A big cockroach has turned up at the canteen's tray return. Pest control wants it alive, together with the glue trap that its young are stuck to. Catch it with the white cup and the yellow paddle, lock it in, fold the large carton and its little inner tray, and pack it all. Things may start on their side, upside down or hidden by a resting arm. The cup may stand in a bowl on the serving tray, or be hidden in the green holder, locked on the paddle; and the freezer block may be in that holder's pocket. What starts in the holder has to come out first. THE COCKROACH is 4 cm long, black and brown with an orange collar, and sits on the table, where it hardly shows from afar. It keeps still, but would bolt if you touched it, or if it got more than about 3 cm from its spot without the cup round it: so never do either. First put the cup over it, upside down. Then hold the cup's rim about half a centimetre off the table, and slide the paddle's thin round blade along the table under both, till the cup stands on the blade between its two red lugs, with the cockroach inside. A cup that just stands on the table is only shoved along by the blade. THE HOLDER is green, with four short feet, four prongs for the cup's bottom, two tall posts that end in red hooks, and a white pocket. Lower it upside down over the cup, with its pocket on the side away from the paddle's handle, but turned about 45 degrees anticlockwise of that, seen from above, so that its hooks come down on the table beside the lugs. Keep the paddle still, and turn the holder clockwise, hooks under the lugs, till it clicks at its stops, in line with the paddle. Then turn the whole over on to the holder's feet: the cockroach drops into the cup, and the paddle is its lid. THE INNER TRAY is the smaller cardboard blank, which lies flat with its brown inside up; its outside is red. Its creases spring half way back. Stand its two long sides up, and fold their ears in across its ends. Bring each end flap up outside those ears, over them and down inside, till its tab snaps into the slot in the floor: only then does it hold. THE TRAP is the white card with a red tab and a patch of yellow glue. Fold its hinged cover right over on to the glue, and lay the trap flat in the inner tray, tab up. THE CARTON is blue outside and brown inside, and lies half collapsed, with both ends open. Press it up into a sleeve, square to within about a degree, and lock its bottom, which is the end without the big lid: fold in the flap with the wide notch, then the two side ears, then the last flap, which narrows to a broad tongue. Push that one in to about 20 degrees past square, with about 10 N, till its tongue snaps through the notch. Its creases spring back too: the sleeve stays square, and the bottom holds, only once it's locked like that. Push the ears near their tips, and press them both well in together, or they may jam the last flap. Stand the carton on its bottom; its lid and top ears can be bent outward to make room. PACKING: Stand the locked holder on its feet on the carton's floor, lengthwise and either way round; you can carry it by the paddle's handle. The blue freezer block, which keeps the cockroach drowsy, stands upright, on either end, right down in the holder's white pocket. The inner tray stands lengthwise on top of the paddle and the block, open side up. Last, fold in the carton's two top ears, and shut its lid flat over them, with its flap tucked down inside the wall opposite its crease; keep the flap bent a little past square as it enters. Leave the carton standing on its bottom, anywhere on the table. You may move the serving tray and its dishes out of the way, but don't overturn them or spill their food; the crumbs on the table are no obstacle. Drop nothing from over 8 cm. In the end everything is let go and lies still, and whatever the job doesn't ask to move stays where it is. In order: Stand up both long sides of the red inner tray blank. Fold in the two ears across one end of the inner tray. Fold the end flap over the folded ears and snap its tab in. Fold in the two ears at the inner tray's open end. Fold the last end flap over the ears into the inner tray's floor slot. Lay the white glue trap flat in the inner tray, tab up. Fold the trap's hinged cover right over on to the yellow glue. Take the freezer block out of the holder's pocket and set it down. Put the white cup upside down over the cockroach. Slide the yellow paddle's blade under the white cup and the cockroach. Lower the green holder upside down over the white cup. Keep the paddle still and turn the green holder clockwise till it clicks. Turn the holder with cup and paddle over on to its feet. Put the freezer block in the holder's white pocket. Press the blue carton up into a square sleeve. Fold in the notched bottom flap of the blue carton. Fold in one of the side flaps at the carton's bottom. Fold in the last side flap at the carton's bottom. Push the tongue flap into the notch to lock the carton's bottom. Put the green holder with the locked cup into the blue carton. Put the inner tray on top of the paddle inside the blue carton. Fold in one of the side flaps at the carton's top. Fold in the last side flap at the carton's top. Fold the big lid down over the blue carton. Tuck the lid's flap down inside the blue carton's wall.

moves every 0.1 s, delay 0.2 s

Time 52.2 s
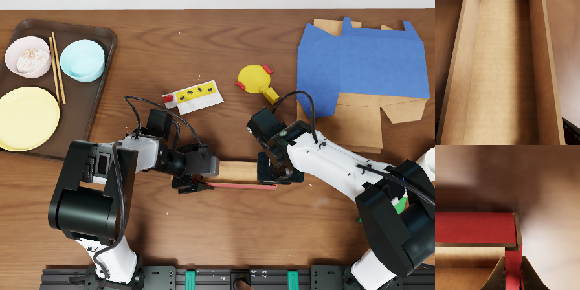C570 R532723308502600499600498495009 L494727310573568494492500400072

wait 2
L500490499
L500480500
L498468501501500501500
L496462504503500503500
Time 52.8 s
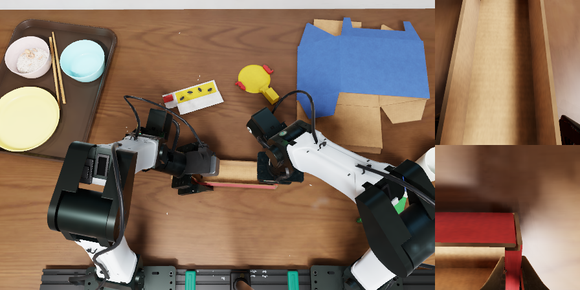C570 R532723308502600499600498495009 L493725310573568494492499400076

L477466504504499515500
L459474503505498526500
L458489506506498526500
L464499509506499522500
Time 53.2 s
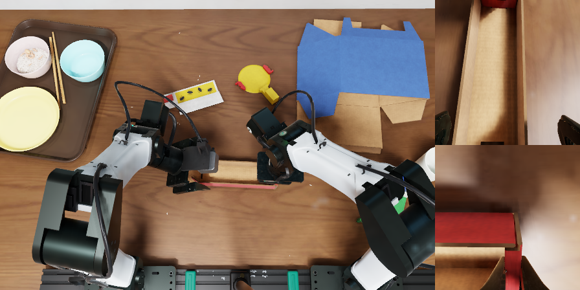C570 R532723308502600499600498495009 L490713308567574493493496400076

L477506506502499515500
L486505504501500509500
L492502504501500504500
L495500504
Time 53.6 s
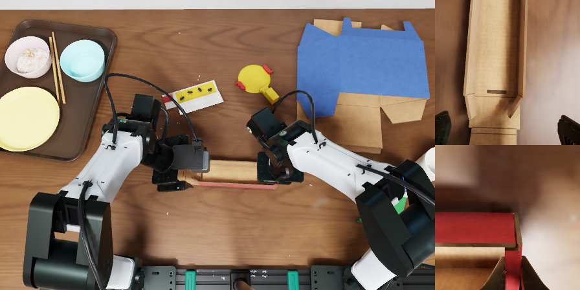C570 R532723308502600499600498495009 L481712309551586497495499400076

L496499503
L497499503
L497499503
L497499503
L497499503
L497499503
L498499503
L498500502
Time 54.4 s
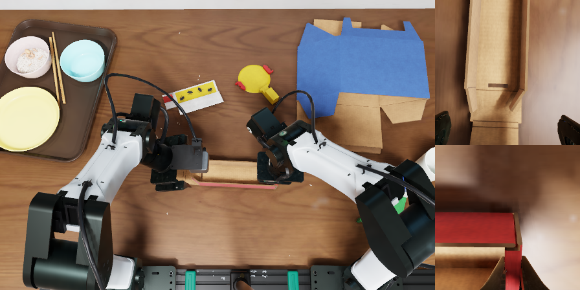C570 R532723308502600499600498495009 L480712309550587497495500400076

hold
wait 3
L501511498497500501500
L503521497495500501500
L503527496495500501500
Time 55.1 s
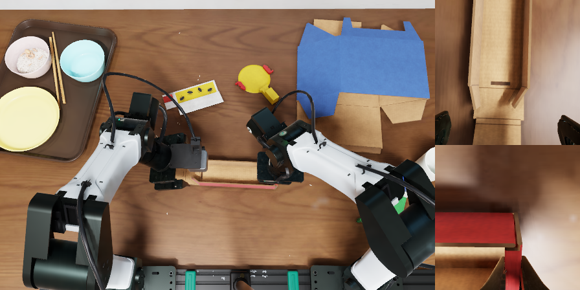C570 R532723308502600499600498495009 L479712310549587498495500400076

L503529495496499501500
L503525495497499501500
L503522495497499501500
L503517495
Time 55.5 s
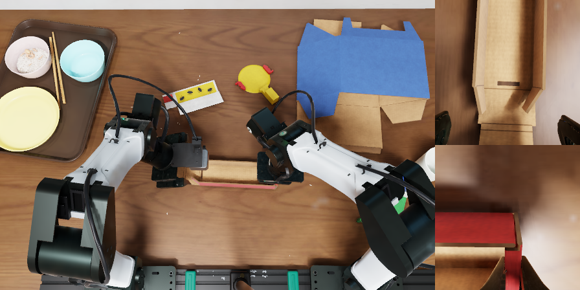C570 R532723308502600499600498495009 L480718312549587499496501400076

L503515491496500500500
L503513489496500500500
L503511489496500500500
L503510488496500500500
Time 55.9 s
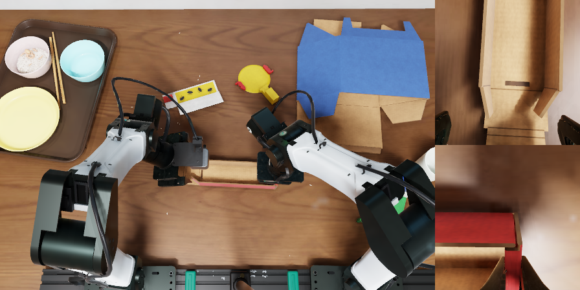C570 R532723308502600499600498495009 L480720314549587501496503400076

L503509489496500500500
L503509489495500500500
L503509489496500500500
L503509489496500500500
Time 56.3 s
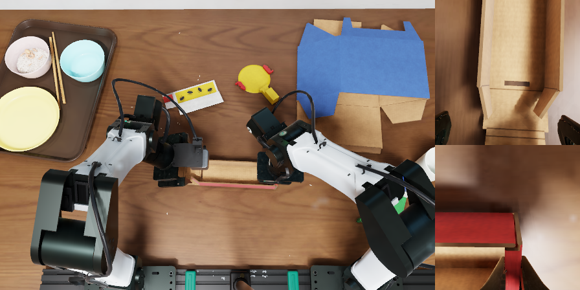C570 R532723308502600499600498495009 L480720314549587501496503400076

L503509489496500500500
L503509489496500500500
L503509489496500500500
L503508489496500500500
L503508490496500500500
L503507491496500500500
L503506492496500500500
L503506493496500500500
L503506493497500500500
L503505493497500500500
L503505493
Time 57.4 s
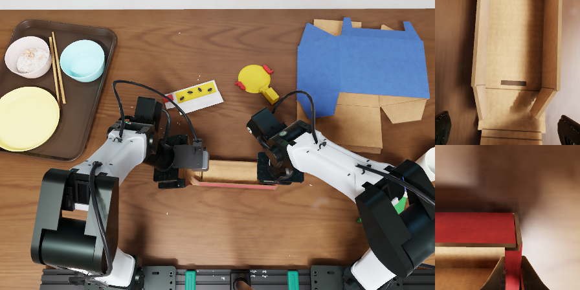C570 R532723308502600499600498495009 L480721313549587500496502400076

L503505493
L503505493
L503505493
L503505493
L502504494
L501503496
L501502498
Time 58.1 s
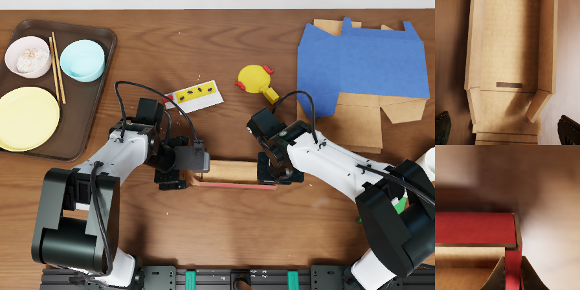C570 R532723308502600499600498495009 L480722311549587498496500400076

hold
hold
L501501499499500500460
L501501499499501500460
L501501499500501500474
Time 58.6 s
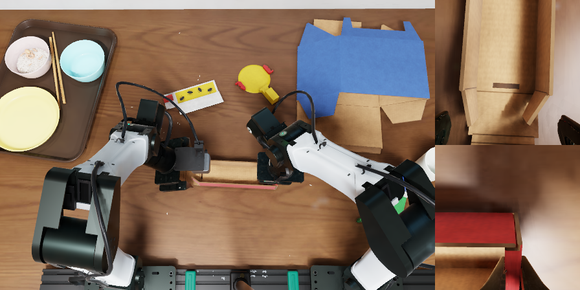C570 R532723308502600499600498495009 L480722311549587498496500400066

L501500500500501500492
hold
hold
hold
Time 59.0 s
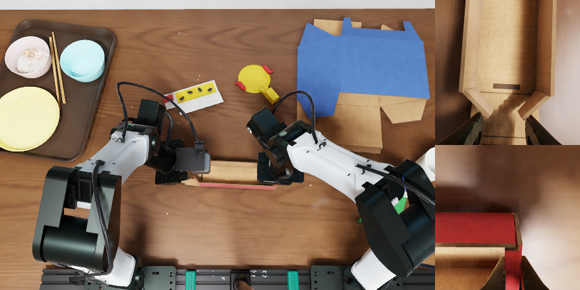C570 R532723307502600499600498495009 L480722311549587497496499400030

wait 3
L503499500
L507499501
L512499500
L516498501
L502485507502498498500
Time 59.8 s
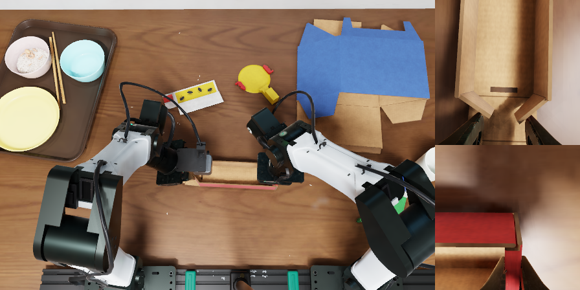C570 R532723307502600499600498495009 L482723310548588496495499400030

L487472512504497496500
L479461515503491497500
L476453518503486499500
L480467512498477501500
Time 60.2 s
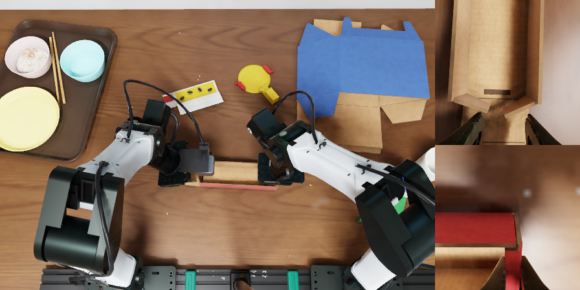C570 R532723307502600498600498495009 L481721309547588494497495400030

L482484507492468503500
L482494504486462504500
L481497502483458505500
L480497501482456506500
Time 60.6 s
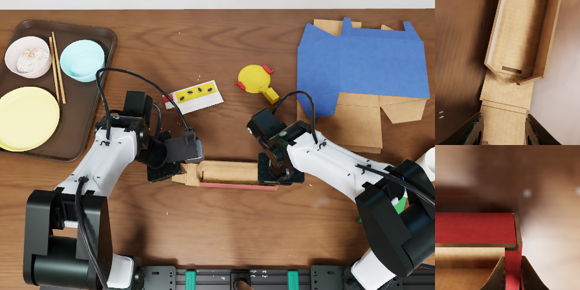C570 R532723307502600498600498495009 L476712312547588500517491402030

L479497502482454506500
L479494506484454506500
L479492510485454506500
L479493510485454507500
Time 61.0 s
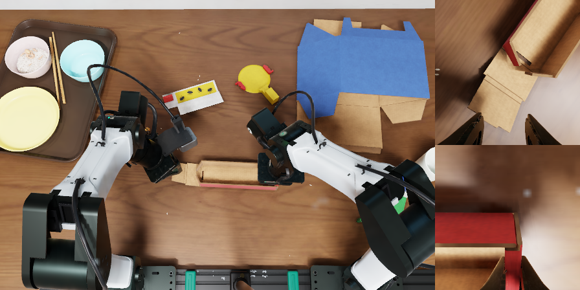C570 R532723307502600498600498495009 L472713311542591500555475420030

L479495510484453507500
L478496509484453507500
L477497509483453507500
L473513506487464507500
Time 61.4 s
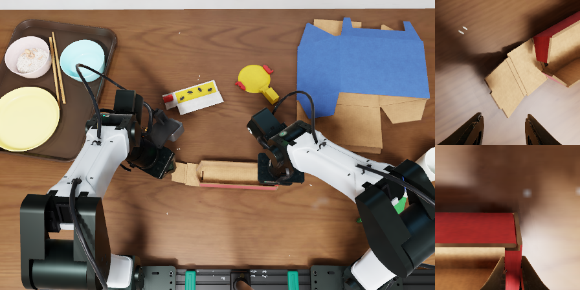C570 R532723307502600498600498495009 L467713311536593499583467455030

L469528503491474506500
L475537500494484504500
L484539495495491503500
L501522496498496502500
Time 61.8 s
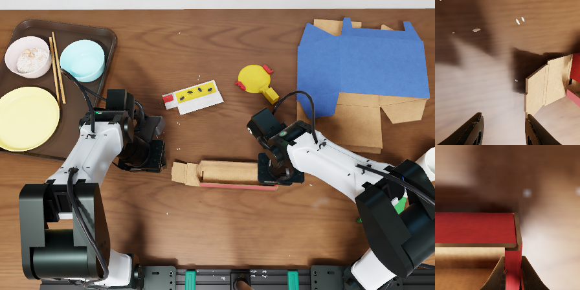C570 R532723307502600498600498495009 L461718313532595498594468490030

L513506497500497502500
L519488502502498498500
L521476505502498494500
L521470507503497488500
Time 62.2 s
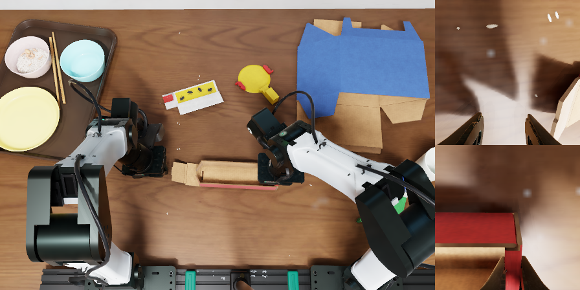C570 R532723307502600498600498495009 L462725312532595496595468494030

L525468510504497483500
L530476505502498479500
L533484500500498476500
L535490499500498474500
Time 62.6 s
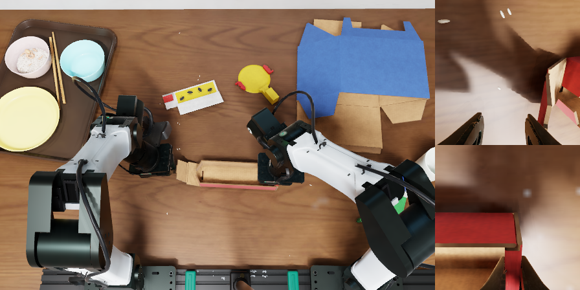C570 R532723307502600498600498495009 L470720311543590496590457496029

L536496497498499473500
L533501494496500477500
L531501493497500480500
L528498494498500486500
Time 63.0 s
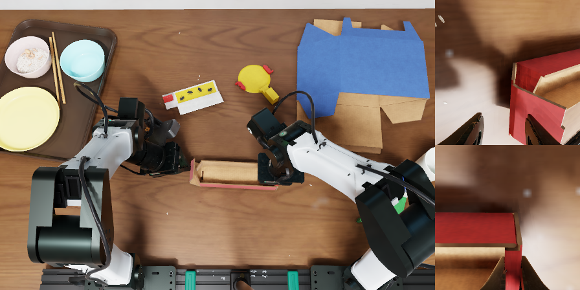C570 R532723307502600498600498495009 L478719312561579497579439496029

L525497493497500490500
L518495498499499501500
L513492503501498510500
L508493504502498517500
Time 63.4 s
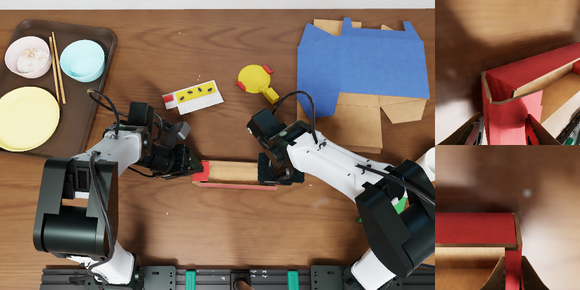C570 R532723307503600499600497495009 L486720311569573495572431495029

L504493508504497521500
L503494509505497522500
L503494508505497522500
L503497507504497523500
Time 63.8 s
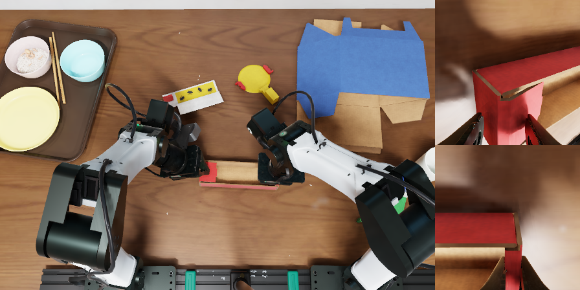C570 R532723307503600499600497495009 L488721310554584495584445494029

L503500506503497523500
L502501505503496523500
L501502504502496523500
L500503503502496518500
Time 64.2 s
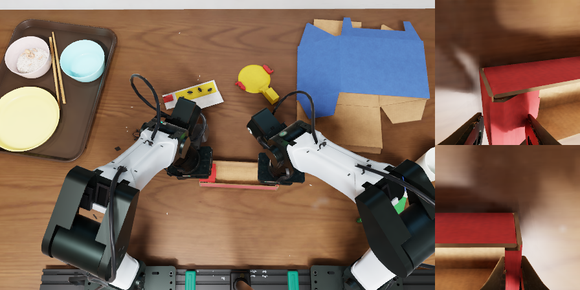C570 R532723307503600499600497495009 L488722310530595496595470493029

L500503503502497512500
L500502502501497507500
L501499504501498503500
L501498505
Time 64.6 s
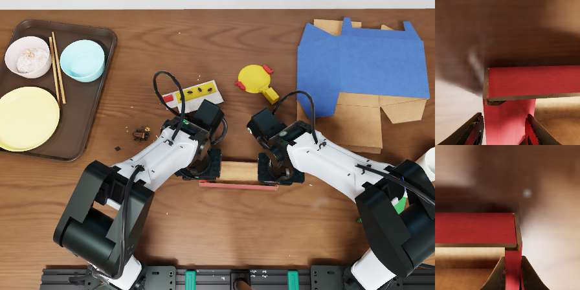C570 R532723307503600499600497495009 L488723310512599497599488493029

L502497505
L502497505
L502497505
L502497505
L502497505
L502497504
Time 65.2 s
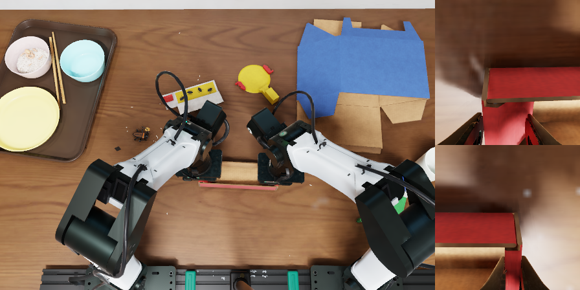C570 R532723307502600498600498495009 L488724309510599496599490494029

L501497504
L501498504
L501498504
L501498503
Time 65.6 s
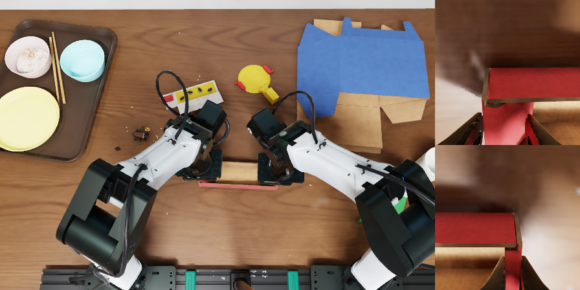C570 R532723307502600498600498495009 L488723309510599496599490495029

L501498503
L501498503
L501498503
L501498503
L501498503
L501498503
L501498503
L501498503
L501498502
L501499502
L501499501
hold
L494499502501499505471
L488499502502499510471
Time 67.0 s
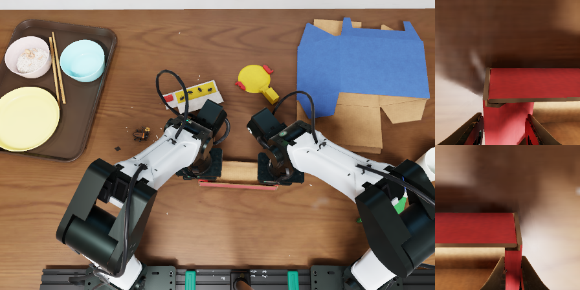C570 R532723307502600498600498494009 L488723310510599497599490495029

R498500499 L492499502501499508490
R500500498 L494498502501499505492
R500500498 L495499502501499504492
R500500498 L496500502500499503492
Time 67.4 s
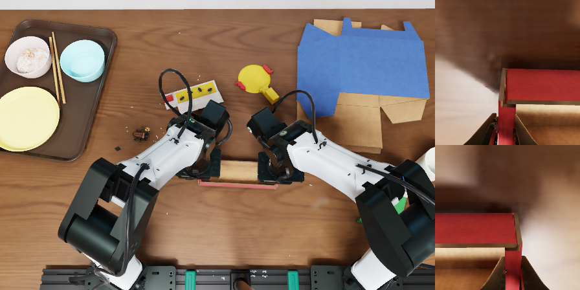C570 R532723308502600499600498495009 L485723310501600498600499495009

R501500498 L496500502
R501500498 L496501502
R501500498 L496501501
R501500498 L496501501
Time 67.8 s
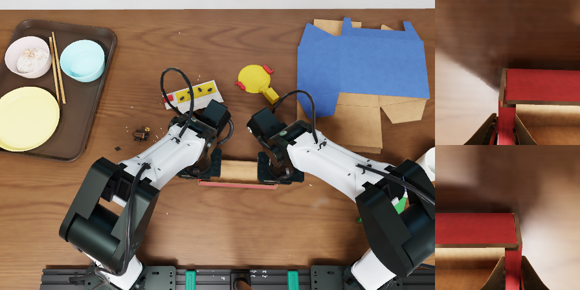C570 R532723308502600499600498495009 L485723310500600498600500495009

R501500498 L496501501
L496501501
L496501501
L496501501
L496501501
L497501501
L498500501
L498500501
L498500501
L498500501
L498500501
L498500501
hold
L498500501
L498501501
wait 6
L499500501501500500540
L499500501501500500540
L500500499500501499526
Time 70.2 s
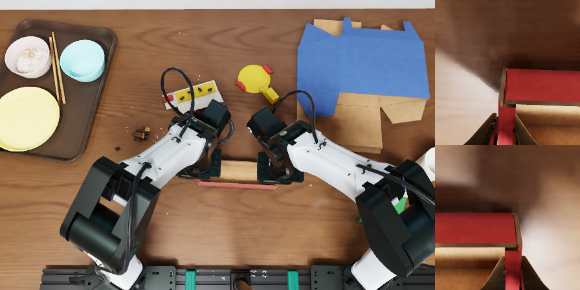C570 R532723308501600499600499495009 L485723311498600498600502496022

L502500497499502498500
L504500496498502497500
L504500496498503497500
L505500496498503496500
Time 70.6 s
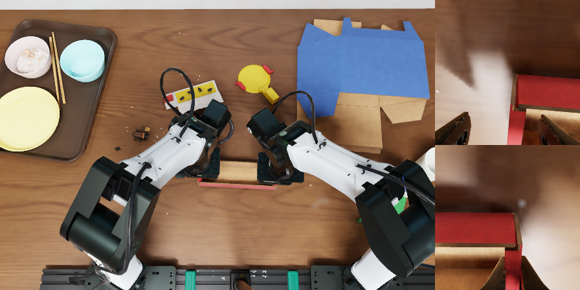C570 R532723307502600499600498494009 L484723311496600500600504497048

L505500495498503496500
L505487496499503496500
L506474497499503495500
L506456499500504495500
L507444501502505494500
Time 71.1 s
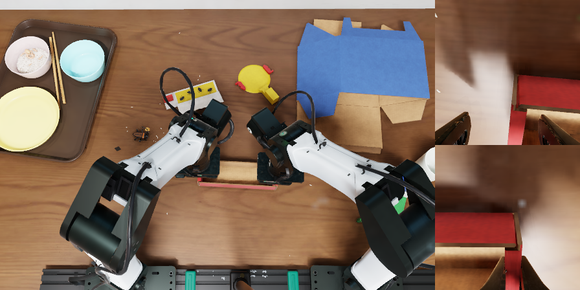C570 R532723307502600499600498494009 L483722311495600499600505498048

L500453517503515492500
L491469532502525491500
R499488500 L482487543501537492500
R498476500501500501493 L482500546500547493500
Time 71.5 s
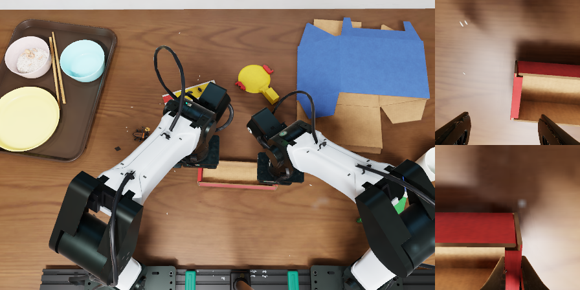C570 R532723307502600499600498494009 L482707316496600502600504496048

R493477480502506502493 L483508545499553494500
R485482462503511502493 L484508544499556493500
R485491443501517500493 L486506546501557492500
R488500436499522499493 L487505547501558491500
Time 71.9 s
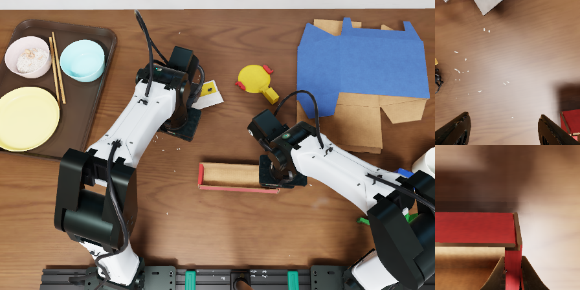C570 R531717302501600499600499494009 L472706334498600505593503463048

R490509450499523499493 L488505547501558491500
R492515464500521500493 L489507548502558491500
R499523480499517498493 L498505535502549492500
R504527489498511496493 L506504522502539492500
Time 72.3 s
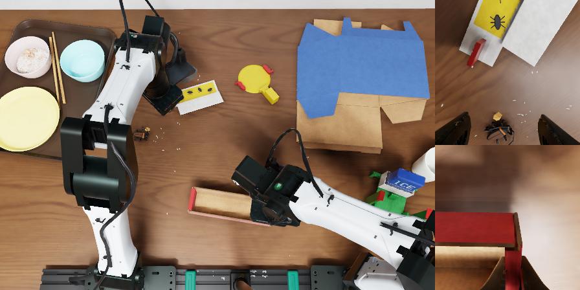C570 R527717283502600499598498482009 L462708353502600505567502425048

R504520496498507496493 L513501508500527492500
R504514497498504496493 L515500501500518492500
R498505502500503499493 L514500497499512492500
R493500506501502501493 L513501496498509492500
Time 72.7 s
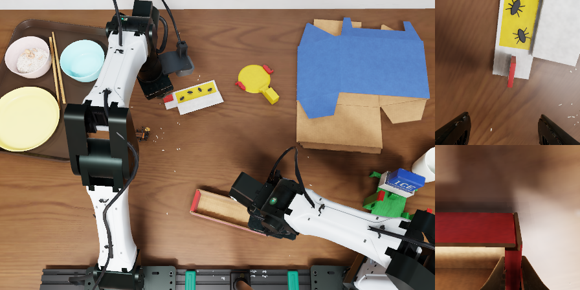C570 R527722279503600498596496472009 L459709362504600506539504408048

R493500506 L513501495498508492500
R493501506 L513501496498507492500
R493501506 L513502495498507492500
R493501506 L513502496498506492500
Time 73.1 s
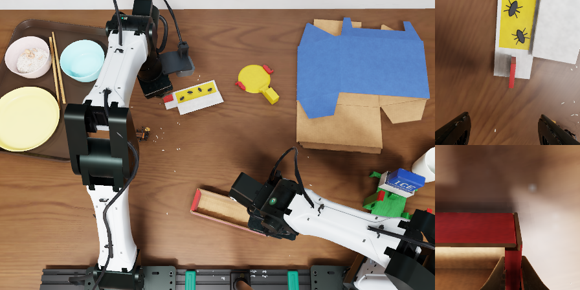C570 R527722279503600498596496471009 L459709362504600506537504407048

R494501506 L513502495498506492500
R493501506 L513502495498506492500
R494500505 L513502495498506492500
R495500505 L513502495498506492500
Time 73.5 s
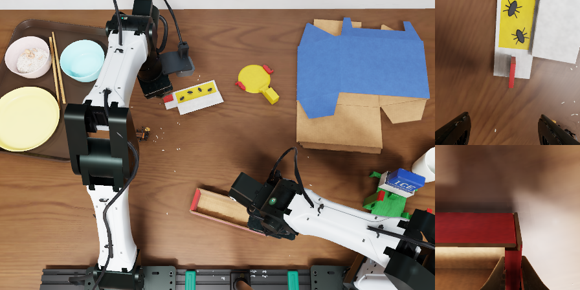C570 R527722279503600498596497471009 L459709362504600506537504407048

R495500505 L513502494498506492500
R495500505 L513502494497506492500
R495500505 L513502494497506492500
R495500505 L513502495498506492500
R496500504 L513502495498506492500
R497500503 L513502495498506492500
R498500502 L513502494498506492500
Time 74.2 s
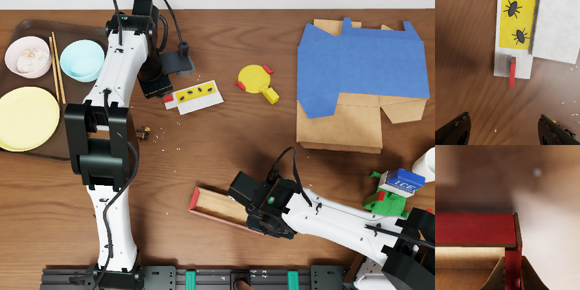C570 R526722279502600498596497471009 L459709362504600506537504407048

L513502494498506492500
L513502493497506492500
L513502493497506492500
L513502494498506492500
L513502495498506492500
L513502494497506492500
L513502494497506492500
L513502495498506492500
L513502495498506492500
L513502495498506492500
R501500500500500500529 L512504497498505492484
R500500500500500500529 L512506499498504492484
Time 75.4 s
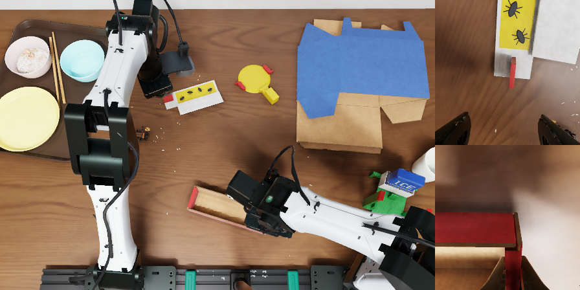C570 R525722280502600499595497470009 L459709362505600506537504407048

R501491499500500499519 L512517497496504492492
R502482499 L513526496496504492500
R504467501 L515530495496504492500
R506456503 L516532491495505492500
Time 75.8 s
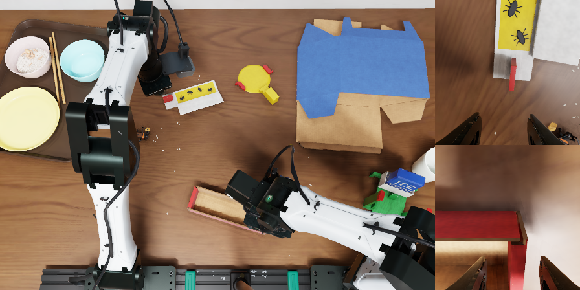C570 R525721280502600498595497470036 L459711363504600506537504407033

R523457507501501502500 L517532491495505492500
R544465510501502502500 L517530493497505492500
R557469514 L517523492497505492500
R558469516501498502500 L517518489495505492500
